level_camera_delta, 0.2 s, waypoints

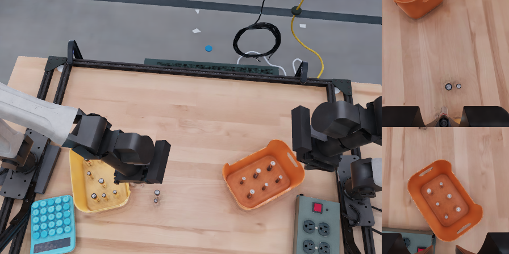R 295 773 293, -45 89 5, 11 0 99, 33. L -116 864 274, 46 89 -10, -19 -1 -98, 11. Camera 967, 2 90 44, 100 -2 0

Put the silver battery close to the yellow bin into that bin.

R500500500500500500499 L457475518501482501489
